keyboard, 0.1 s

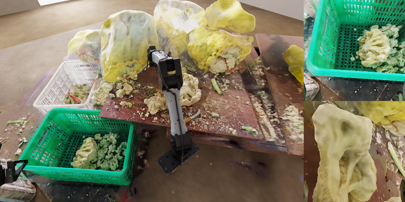R 151 613 773, 77 52 36, 63 -65 -42, 97. L -507 538 139, -2 75 66, 100 -1 4, 97. Camera 1042, 0 78 62, 100 -1 0

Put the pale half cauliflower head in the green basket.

R> d1
